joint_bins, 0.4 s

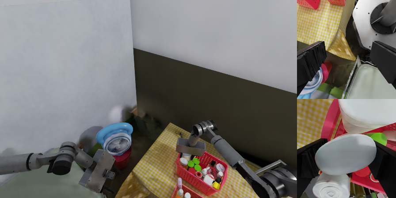R joints 132 -96 -83 -47 3 77 31, 528 -235 167, 13 -3 -99, -22 -97 0, 55. L joints 61 73 -33 -100 -43 61 33, 354 153 258, -2 -42 -91, -94 31 -12, 72. Base. Camera 82 -1 972, 78 -1 -63, -1 -100 0

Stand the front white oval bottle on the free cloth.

127 129 128 115 128 140 128 159 128 128 128 128 128 128 128 254 128 128 128
